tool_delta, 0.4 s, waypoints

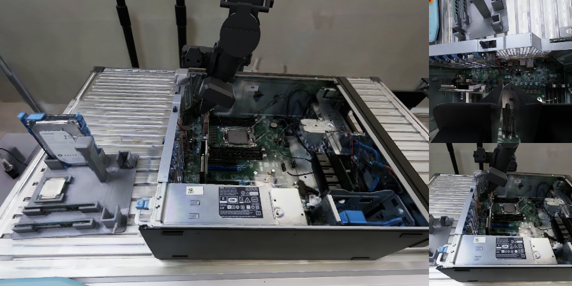R -4 307 377, -36 91 -19, 2 21 98, 7. Camera 471, 5 75 66, 100 -6 0

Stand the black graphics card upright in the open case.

R504498515500500500493
